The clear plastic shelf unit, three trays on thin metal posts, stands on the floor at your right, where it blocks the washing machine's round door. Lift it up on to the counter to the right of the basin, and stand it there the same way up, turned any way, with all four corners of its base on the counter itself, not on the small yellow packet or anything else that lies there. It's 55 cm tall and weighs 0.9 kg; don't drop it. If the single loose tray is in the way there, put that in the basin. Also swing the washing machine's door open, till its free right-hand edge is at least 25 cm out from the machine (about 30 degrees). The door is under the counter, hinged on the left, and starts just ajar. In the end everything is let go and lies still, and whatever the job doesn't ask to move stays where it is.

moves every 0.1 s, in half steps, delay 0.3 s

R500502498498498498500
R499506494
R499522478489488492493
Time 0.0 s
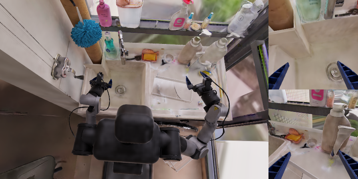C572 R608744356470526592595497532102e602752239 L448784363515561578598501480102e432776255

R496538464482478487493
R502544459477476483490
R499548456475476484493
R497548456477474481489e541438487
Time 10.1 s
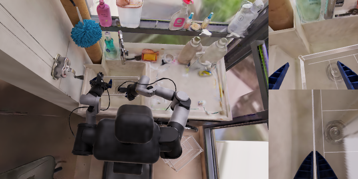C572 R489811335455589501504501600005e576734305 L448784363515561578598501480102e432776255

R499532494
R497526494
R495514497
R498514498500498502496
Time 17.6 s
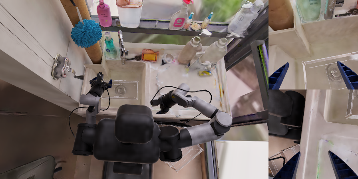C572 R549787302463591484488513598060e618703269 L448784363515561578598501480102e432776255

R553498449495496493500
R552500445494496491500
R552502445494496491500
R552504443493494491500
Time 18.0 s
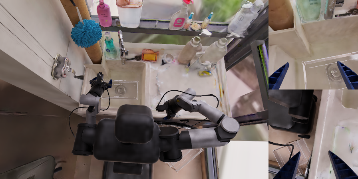C572 R560786292468593480485516598060e619692260 L448784363515561578598501480102e432776255

R552506443493494491500
R549508442493496493500
R547512442493496493500
R547516440493494491500
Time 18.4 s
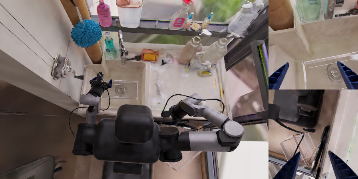C572 R571786282475594476481520596060e617682254 L448784363515561578598501480102e432776255

R545518442493494491500
R543522440493494493500
R541528441495492493500e492484503
R541528441493492491500e495488505
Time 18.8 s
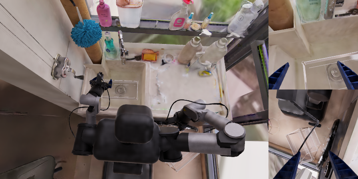C572 R581789271482594471478525594060e615675250 L448784363515561578598501480102e432776255

R537532441493492493500
R534536446495492493500
R533538442493492493500
R528544445493492495500
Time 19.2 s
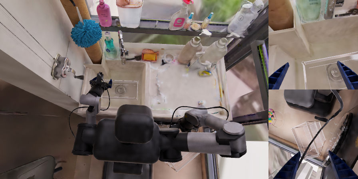C572 R590795260489594467473529592060e614673250 L448784363515561578598501480102e432776255

R526548449495492495500
R524550450495492495500
R521554454497492494500
R518560459499492494500
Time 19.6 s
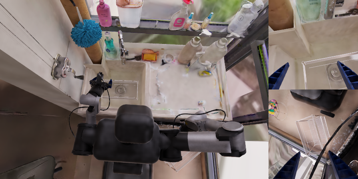C572 R598803250497593464468533589060e616677250 L448784363515561578598501480102e432776255

R514560461497492496500
R512564464497492496500
R511568470501492496500
R507568470501492496500
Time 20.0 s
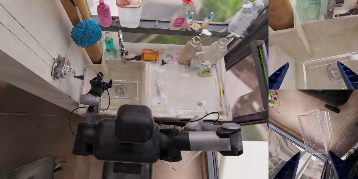C572 R603814243505593464463535586060e619687250 L448784363515561578598501480102e432776255

R506568475501492496500
R505570479503492495500
R503572479503492495500
R499572480503492495500
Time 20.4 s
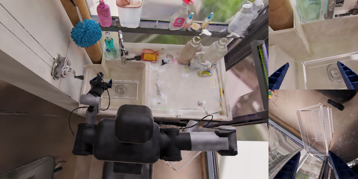C572 R606828238511594466458535584060e621701248 L448784363515561578598501480102e432776255

R497572482503492495500
R497572482503494495500e483574468
R495572483505494495500e478572465
R496572485507494493500
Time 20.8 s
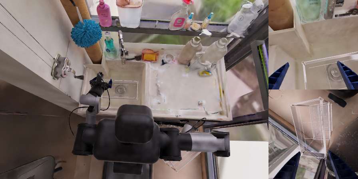C572 R608842236517594471454534582060e620715245 L448784363515561578598501480102e432776255

R494572487507494493500
R494544489
R492536487502496498500
R497542492506494497500
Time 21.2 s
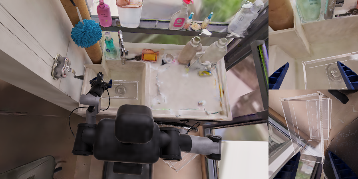C572 R608857234523595477450532581060e616729239 L448784363515561578598501480102e432776255

R490544487504496497500
R494534489502498498500
R495528493502498498500
R497522492
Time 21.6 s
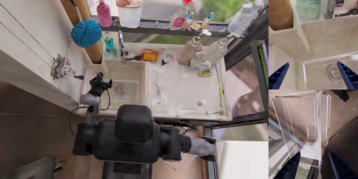C572 R607866233526595481448530580060e612737237 L448784363515561578598501480102e432776255

R495516493502500500500
R495514497
R495514495502498498500
R496516499
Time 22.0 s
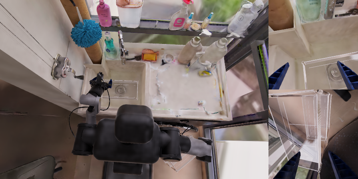C572 R607871232528595483447530580060e609742235 L448784363515561578598501480102e432776255

R495516495
R495514497
R496508499
R496504501
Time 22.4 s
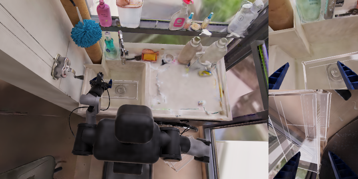C572 R607874231529594484447530579060e607744234 L448784363515561578598501480102e432776255

hold
R496502503
R496502503
R496502501
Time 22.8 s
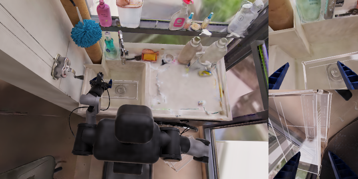C572 R607875231529594484447530579060e606745234 L448784363515561578598501480102e432776255

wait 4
R509510509502498498500
R520522513
R531536519501496496500
R542546524503496493500
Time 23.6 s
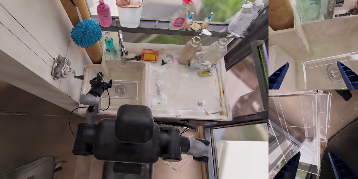C572 R607875231529594484447530579060e606746235 L448784363515561578598501480102e432776255

R538556520503498495500
R530556513501498496500
R519538507
R512530502502498498500
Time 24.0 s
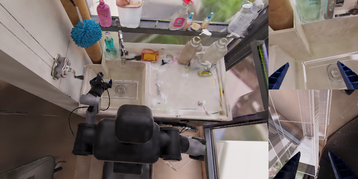C572 R613883235532594487445529578060e601751237 L448784363515561578598501480102e432776255

R510532498
R506530497
R506524501502498498500
R506518499
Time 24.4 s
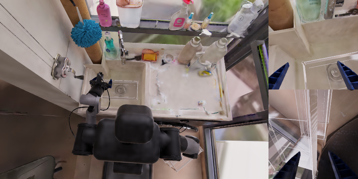C572 R616892236533594489445529578060e594758239 L448784363515561578598501480102e432776255

R502516498500500498496
R504514501e475516518
R502514502e473516519
R504514501
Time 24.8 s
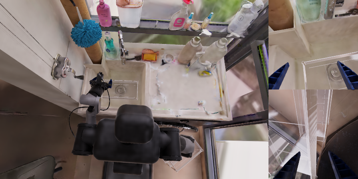C572 R617897236534593490444529577060e587763240 L448784363515561578598501480102e432776255

R502510500
R502504498502500500474
R504500499502500500474
R501500496500502500485
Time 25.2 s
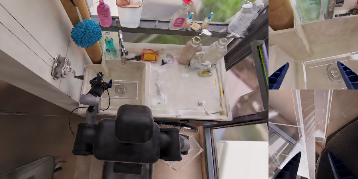C572 R617900236534593490444529577057e581767243 L448784363515561578598501480102e432776255

R499500496
hold
hold
hold
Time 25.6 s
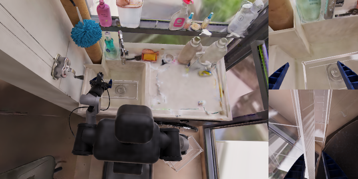C572 R618900236534593490444529578032e579768243 L448784363515561578598501480102e432776255

R502498498500500500480
R502498498500500500480
R498500500500500500488
R498500502500500500495
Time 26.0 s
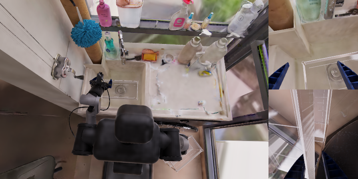C572 R618900236534593490444529578028e579768243 L448784363515561578598501480102e432776255

R498500502500500500495
R498500502500500500495
R498500502500500500505
R500500502500500500490
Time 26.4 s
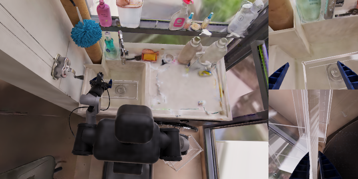C572 R618900236535593490444529578017e580767243 L448784363515561578598501480102e432776255

hold
R500498500
hold
R502496500
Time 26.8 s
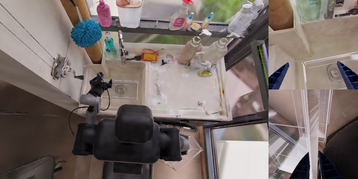C572 R618900236535593490444529578017e580767243 L448784363515561578598501480102e432776255

R504494497
R507482491
R512470486497502496490e558468505
R519452481495506495490e572456509
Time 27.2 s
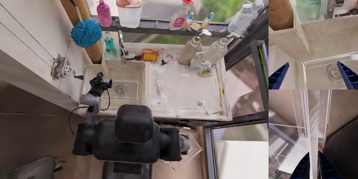C572 R616900237534594490444528578016e582766243 L448784363515561578598501480102e432776255

R522440482493502495490
R529428479497510496490
R534420472497514496490
R549410464495522497490
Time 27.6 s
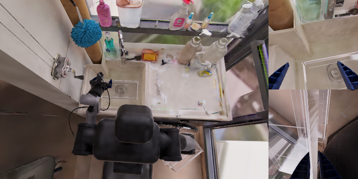C572 R617893235534593488446530579016e592760243 L448784363515561578598501480102e432776255

R560404460497526496490
R571398462500526498490
R575396462498528498490
R576392466498526498490
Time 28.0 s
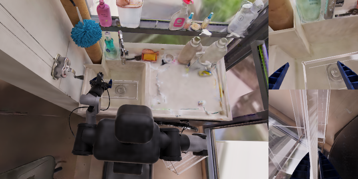C572 R622878230532593483457531585016e607745242 L448784363515561578598501480102e432776255

R570392471500522498490
R563386478499518496490
R558382481497514496490
R550378484497508496490
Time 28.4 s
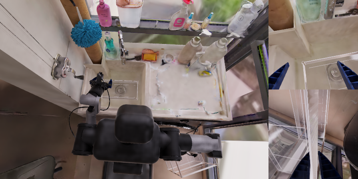C572 R635858224527593477474530592015e617725242 L448784363515561578598501480102e432776255

R544376487497504496490
R537374488
R533374489
R531372489
